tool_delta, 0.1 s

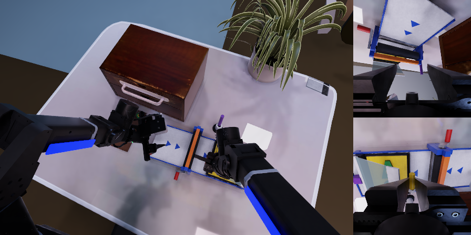R 109 654 98, -9 99 14, -94 -13 32, 10. L -68 656 201, 69 71 12, -18 1 98, 60. Camera 803, -2 92 39, 100 2 0

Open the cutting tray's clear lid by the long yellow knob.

R496463462505500499490 L500500500500500500501
